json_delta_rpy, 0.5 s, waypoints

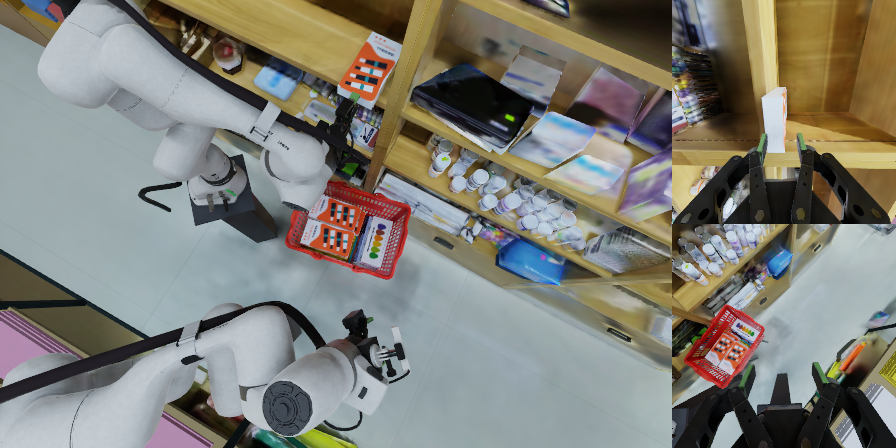R 348 -354 40, 48 0 -88, 1 -100 1, 90. L 478 253 33, 67 74 -6, 4 4 100, 52. Camera 287 -230 782, 6 22 -97, 96 -27 0

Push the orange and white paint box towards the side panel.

{"left": {"position": {"x": 19.8, "y": 34.2, "z": 17.3}, "rotation": {"roll": -3.9, "pitch": 3.2, "yaw": -2.8}}}
